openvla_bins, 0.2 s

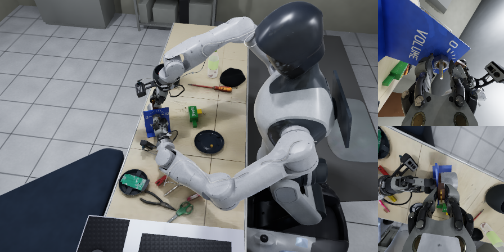R -159 -102 1314, -39 64 66, -24 -77 60, 15. L -151 -36 1341, -27 -75 61, -52 -42 -74, 35. Camera 1122, 1 -65 -76

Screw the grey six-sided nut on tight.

128 128 128 128 128 128 0 127 126 129 127 126 130 0
